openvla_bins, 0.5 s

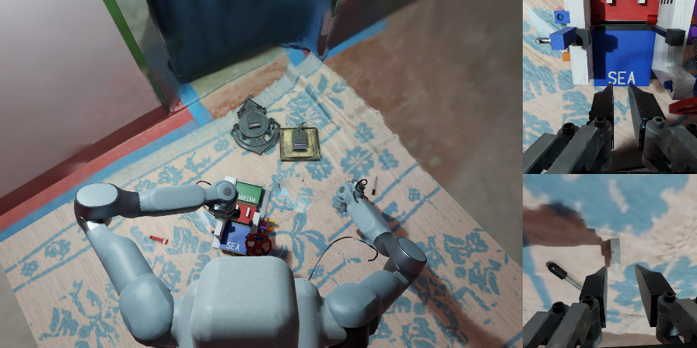R 436 64 1569, 32 -6 94, -76 -61 22, 25. L -122 178 1324, 0 38 93, 97 21 -8, 13. Camera 1555, 0 -35 -94

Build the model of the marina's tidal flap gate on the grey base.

136 127 151 126 126 126 58 128 128 128 128 128 128 33
